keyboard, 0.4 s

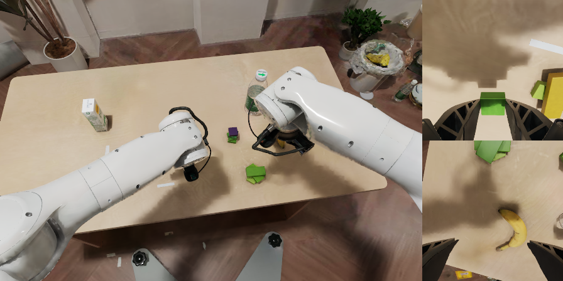R 214 626 355, 28 94 20, -58 0 82, 79. L -86 712 339, -14 94 31, -91 0 -42, 26. Camera 772, 1 88 48, 100 -1 0

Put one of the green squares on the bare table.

L> d38 f11 w8 e9 x11
